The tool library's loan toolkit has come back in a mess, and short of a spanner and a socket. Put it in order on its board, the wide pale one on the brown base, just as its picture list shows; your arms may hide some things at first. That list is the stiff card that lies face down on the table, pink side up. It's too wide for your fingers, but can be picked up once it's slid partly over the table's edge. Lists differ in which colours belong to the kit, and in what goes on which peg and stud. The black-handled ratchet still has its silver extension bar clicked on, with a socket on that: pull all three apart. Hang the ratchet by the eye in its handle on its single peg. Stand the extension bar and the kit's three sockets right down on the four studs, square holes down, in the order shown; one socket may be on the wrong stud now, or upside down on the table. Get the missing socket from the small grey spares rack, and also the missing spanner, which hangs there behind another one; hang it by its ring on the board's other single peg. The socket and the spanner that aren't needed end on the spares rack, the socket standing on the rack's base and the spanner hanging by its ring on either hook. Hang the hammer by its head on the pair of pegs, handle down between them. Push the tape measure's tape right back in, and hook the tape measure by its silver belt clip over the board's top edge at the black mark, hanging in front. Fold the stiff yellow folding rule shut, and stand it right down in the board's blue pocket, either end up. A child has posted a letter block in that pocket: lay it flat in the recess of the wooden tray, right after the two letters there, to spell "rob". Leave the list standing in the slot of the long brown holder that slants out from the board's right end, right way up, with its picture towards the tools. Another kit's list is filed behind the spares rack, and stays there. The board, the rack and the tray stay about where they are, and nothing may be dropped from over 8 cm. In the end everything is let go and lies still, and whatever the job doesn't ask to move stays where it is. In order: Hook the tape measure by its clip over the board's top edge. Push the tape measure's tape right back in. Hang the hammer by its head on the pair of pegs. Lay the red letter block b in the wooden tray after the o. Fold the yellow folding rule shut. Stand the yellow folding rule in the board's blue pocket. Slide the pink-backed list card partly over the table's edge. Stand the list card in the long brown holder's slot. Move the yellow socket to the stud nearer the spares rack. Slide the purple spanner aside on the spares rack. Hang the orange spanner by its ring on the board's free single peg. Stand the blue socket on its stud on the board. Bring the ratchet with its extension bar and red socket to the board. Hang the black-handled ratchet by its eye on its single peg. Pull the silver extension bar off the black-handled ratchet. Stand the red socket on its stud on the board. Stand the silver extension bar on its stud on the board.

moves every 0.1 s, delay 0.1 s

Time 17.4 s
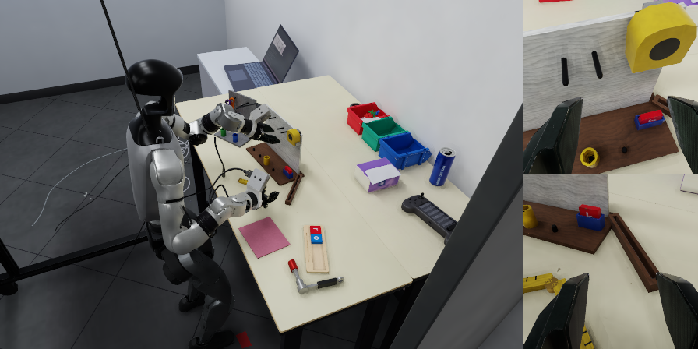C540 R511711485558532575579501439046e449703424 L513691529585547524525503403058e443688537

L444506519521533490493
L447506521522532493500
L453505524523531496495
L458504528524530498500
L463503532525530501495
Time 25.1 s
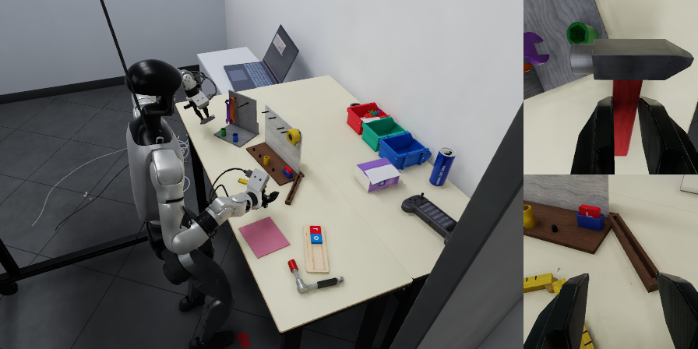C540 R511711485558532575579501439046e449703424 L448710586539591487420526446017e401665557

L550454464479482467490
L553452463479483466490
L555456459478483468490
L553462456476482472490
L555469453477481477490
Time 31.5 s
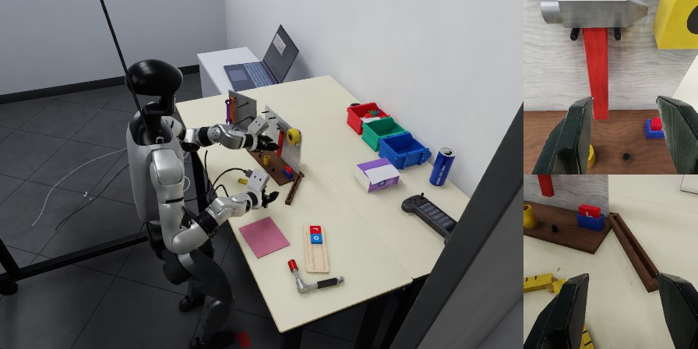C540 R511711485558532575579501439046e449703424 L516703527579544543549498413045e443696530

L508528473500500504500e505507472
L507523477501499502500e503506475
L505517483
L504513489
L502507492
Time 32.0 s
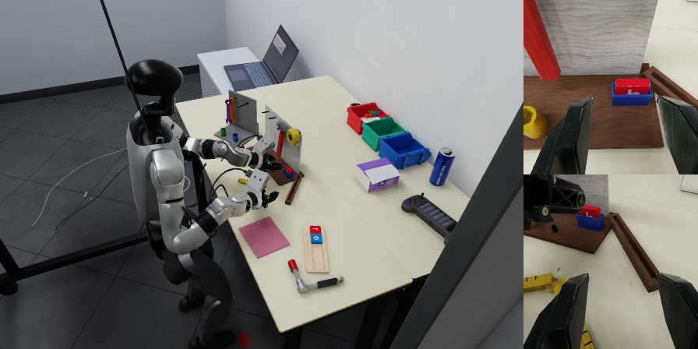C540 R511711485558532575579501439046e449703424 L518712518576548544550500413045e445698522

L501503495
L500501498
L500500497
L500500497
L500500497
L500500498
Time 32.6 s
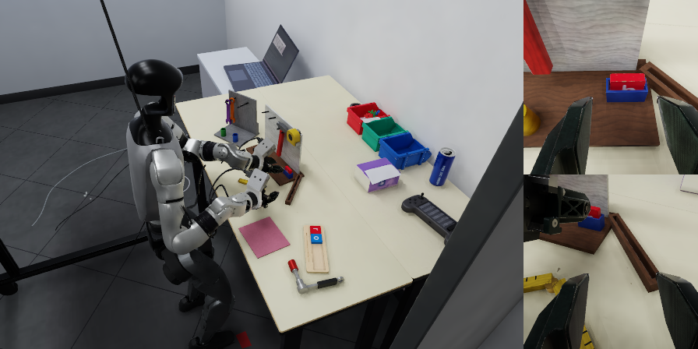C540 R511711485558532575579501439046e449703424 L519713517576548544550500413045e445698520

hold
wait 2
L505503502
L510507504
L516511508
L519512510500499499500
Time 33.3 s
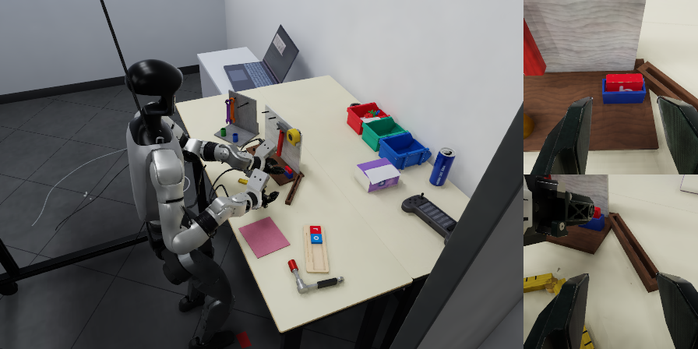C540 R511711485558532575579501439046e449703424 L521716518576548543549500413045e447697520

L518511510
L515509508
L508505506
L504502504
L501499502
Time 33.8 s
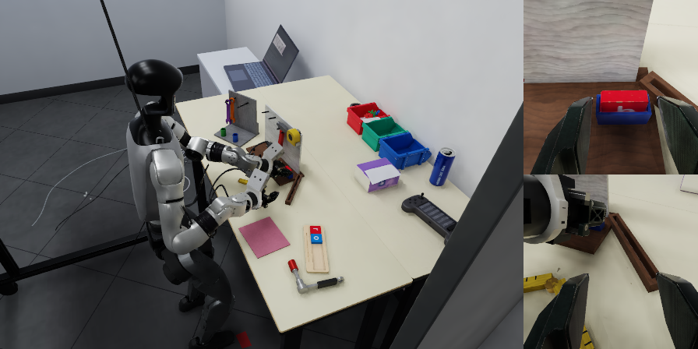C540 R511711485558532575579501439046e449703424 L527719520576548544550500413045e449694519

L501498502
L501497501
L501498501
L501498501
L501498500
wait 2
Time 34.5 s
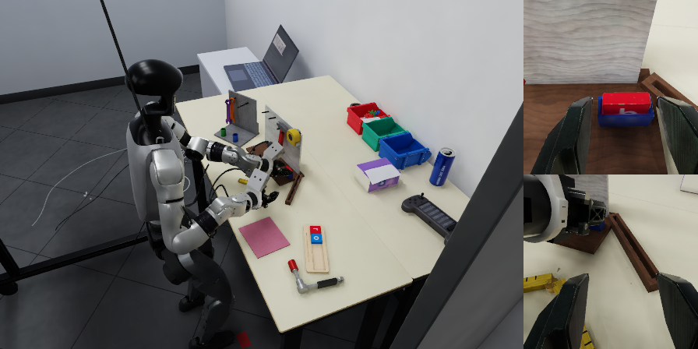C540 R511711485558532575579501439046e449703424 L527719520576547544550500414045e449694519

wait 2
L500499500500500499460
L500500500500500499460
L500500500500500499468
L500502500500500500470
L500502500500500500470
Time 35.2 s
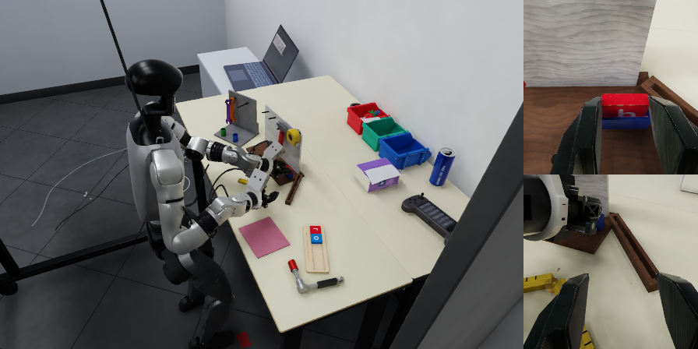C540 R511711485558532575579501439046e449703424 L527719520577546544550500414031e449694519

L499501500500500500470
L499501500
hold
hold
hold
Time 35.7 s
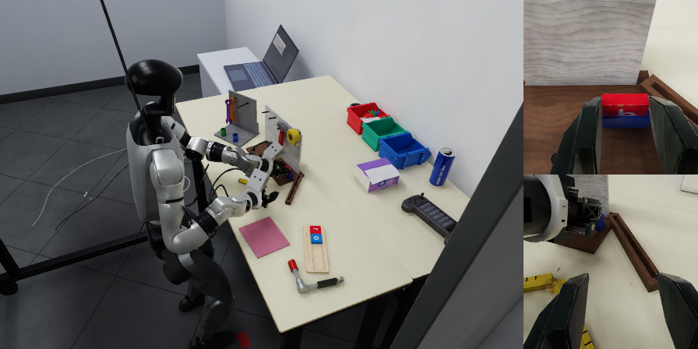C540 R511711485558532575579501439046e449703424 L527719520577546544550499414031e449694519

L500494500
L500487500
L500481500
L500477499
L498478498492505498490
L495481498484509495490
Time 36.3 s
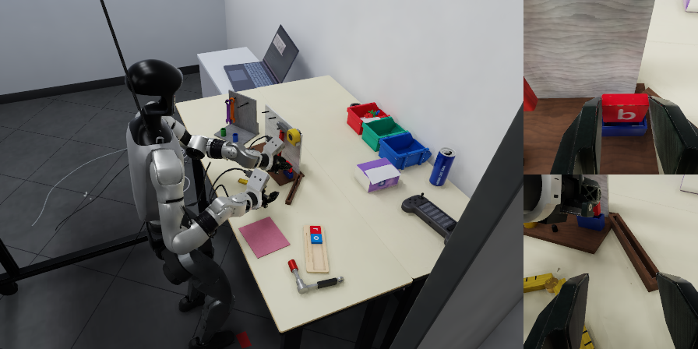C540 R511711485558532575579501439046e449703424 L527712520578546544549499413031e449694521

R495497503497501491500 L490485496475514492490
R489494507495502483500 L488487492470517490490
R483490512492502472500 L485485490468519488490
R481486515491502466500 L483483489467518487490
R481485516491501461500 L478480488467517486490
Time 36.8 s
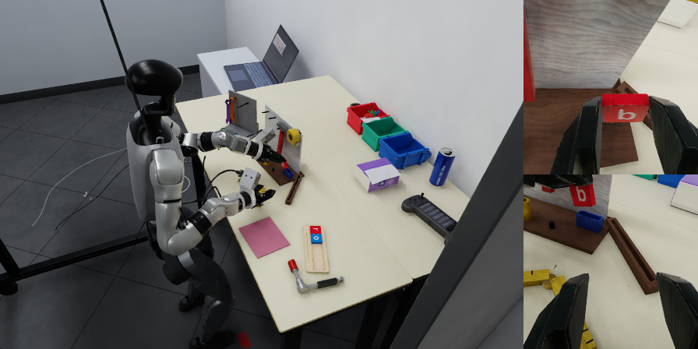C540 R508711486566525571575480437046e445703423 L521708520588546511530463412031e439698530

R481484516491499460500 L475477487466517485490
R480487514491499461500 L466472486468515484490
R480489513491499462500 L460469484470512484490
R479491513491499462500 L459468483476509485490
R478492513491498461500 L462469485481507486490
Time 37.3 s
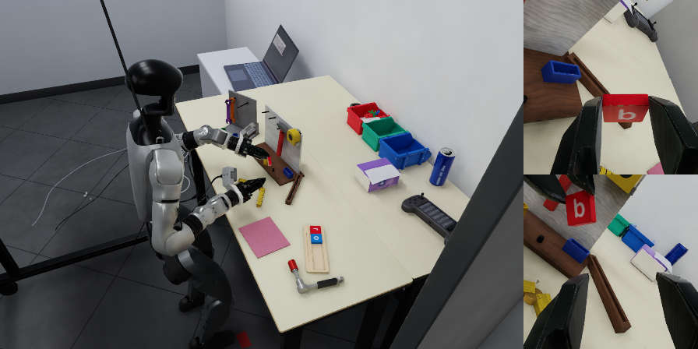C540 R501705491573491568545431443046e442703423 L505700514594522475501422437031e421704533

R476491514491498461500 L468473489485506489490
R475490514491498461500 L472478491486506491490
R473490514492499464500 L478483493487506493490
R472490515493499465500 L482487495488505494490
R476492513494500473500 L489492497493503496490
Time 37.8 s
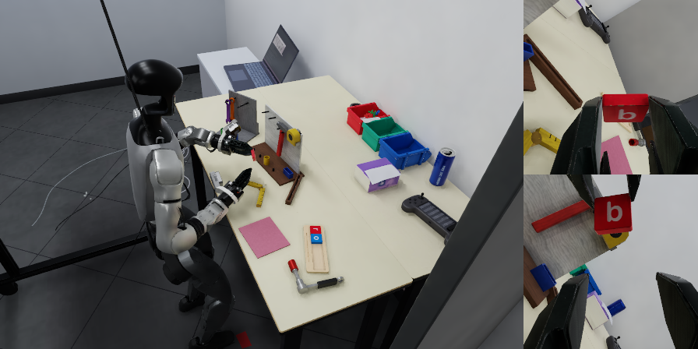C540 R493700495560464571504412452046e443703424 L495692511594506466488413452031e410705531

R479494511495500479500 L494496498496502498490
R487497506498500489500 L497498499e500502495
R492499504499499495500 L498500500e500502495
R496500503 L498501500
R497499503 L498503500
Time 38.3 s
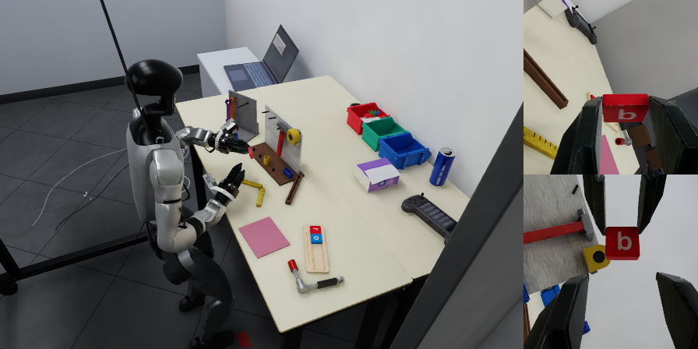C540 R488699498551455573484411457046e443704426 L493690511593501464484412455031e408706530

R497499502
R497500502
R498500502
R498500501
hold
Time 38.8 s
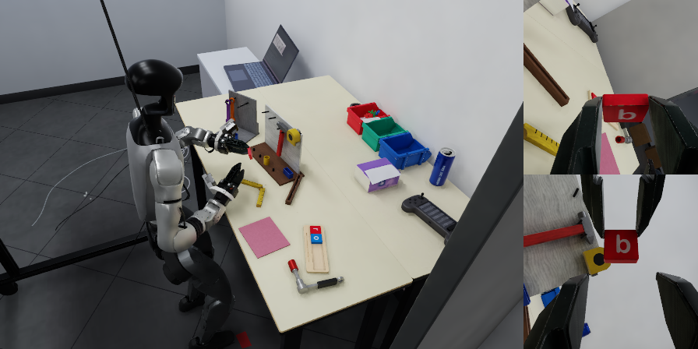C540 R487699498551455574484411457046e443704426 L493691511593501464484412456031e408706529

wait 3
R504497504
R507495507501500500500
R511491512
R514491514501499500500
R516491515
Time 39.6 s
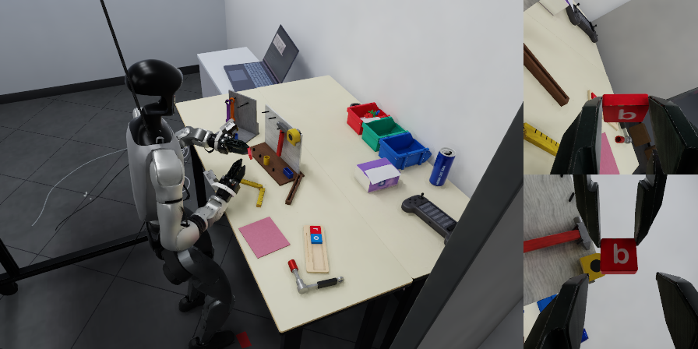C540 R489696502549453574483412455046e445705428 L493691511593501464484411456031e408706529

R515492515
R512493512
R511495509
R508497505
R506499502
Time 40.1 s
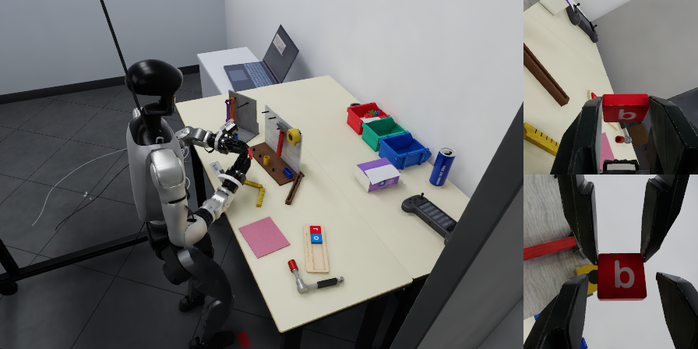C540 R493692508548453574484412455046e450706433 L493691511593501464484411456031e408706529

R504500499
R504500499
R503499499
R503499499
R502499500
R502499500
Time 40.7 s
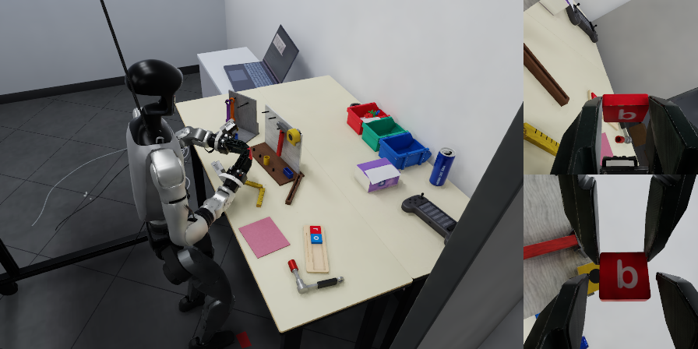C540 R494693508549454574484412455046e450706434 L493691511593501464484411456031e408706529

hold
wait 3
R499501500
hold
R499500500500500500460
R499500500500500500460
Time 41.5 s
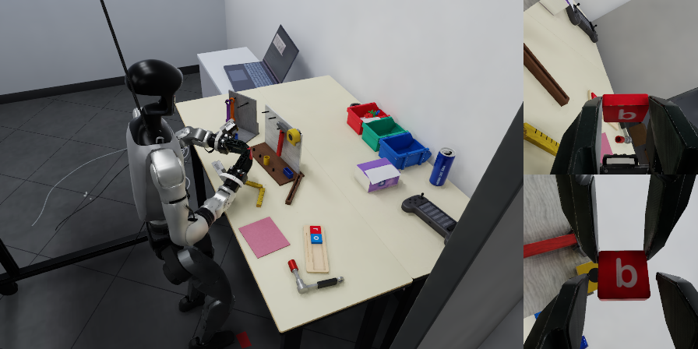C540 R494692508549453574484412455033e450706434 L493691511593501464484411456031e408706529

R499500500500500500467
R499500500500500500470
R499500500500500500470
R499500500500500500470
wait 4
L500500500500500500516
L500500500500500500516
L500500500500500500513
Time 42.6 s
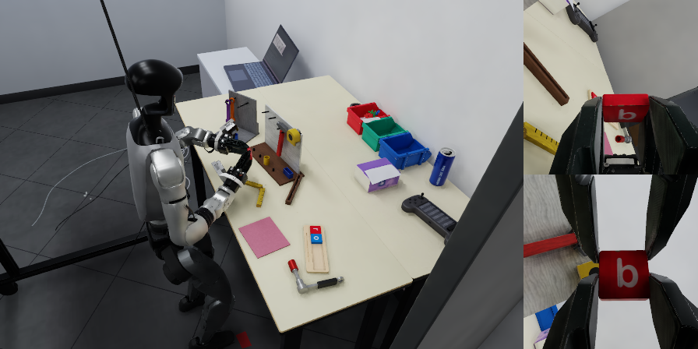C540 R494692508550454573484412455031e450706434 L493691510593501464484411456044e408706529

hold
hold
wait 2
L496499502
L491499504
L486499505
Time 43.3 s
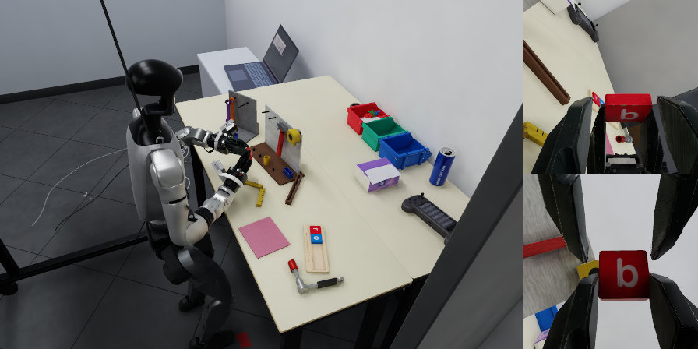C540 R494692508549454574484412455031e450706434 L492691511593502464485411456045e407706529

L483496504
R503502494502501503490 L485496504
R507503489503502506490 L487495503
R514506479506504512490 L493496501
R521508471507506515490 L496496499
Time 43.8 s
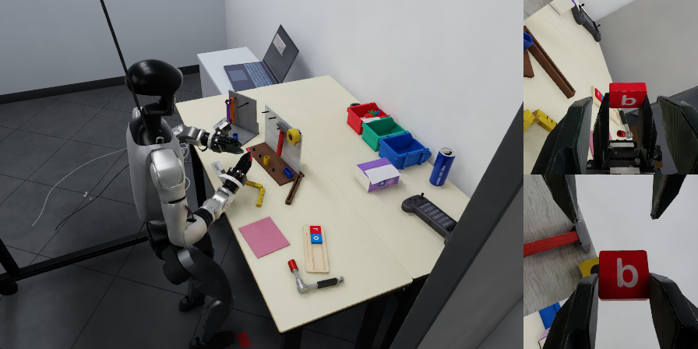C540 R495694505553455572488412453031e449706432 L486691514594502465486411456045e401704530

R527511462510507520490 L499497498
R531512456511508522490 L499498498
R536515449513510525490 L499499499
R539517445514511527490 L499499499
R541519442515511528490 L501506498508504502500e506500505
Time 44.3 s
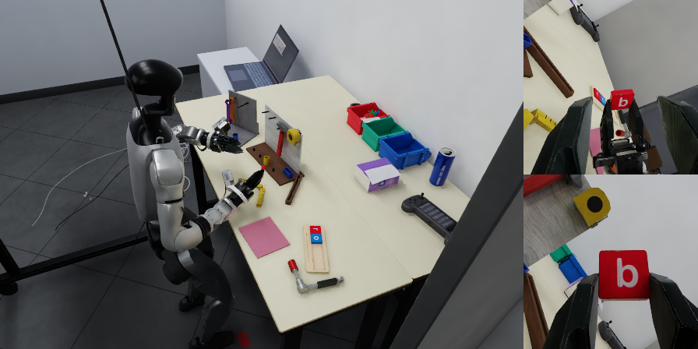C540 R507700487574467558510420441031e446704426 L486691514593501464485411456045e401703532

R542519441515511528490 L503513497516507505500e511497514
R543521440515513528490 L504523498525510509495
R543522439515514529490 L505531500530511511495
R540522441514515530490 L504533500532513512494
R539521442514516531490 L504533500532513512500
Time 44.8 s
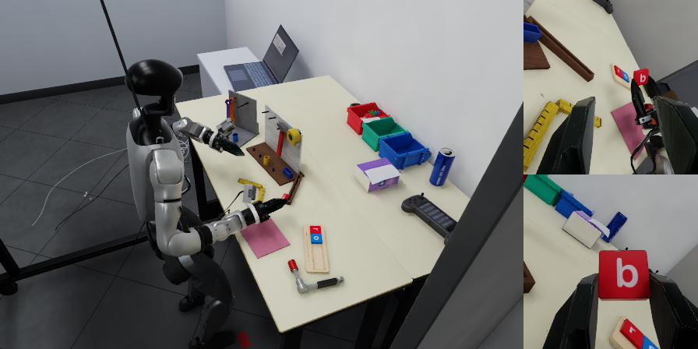C540 R522708466590489541527440424031e446701421 L487696512587520454483426435041e407701538

R534520447513517532490 L502533501532512512495
R531517453513517532490 L501532502532512512500
R525513460512518532490 L501532504533512512495
R521512464511518532490 L501531505533512512500
R516511469510518532490 L501532505533512512500
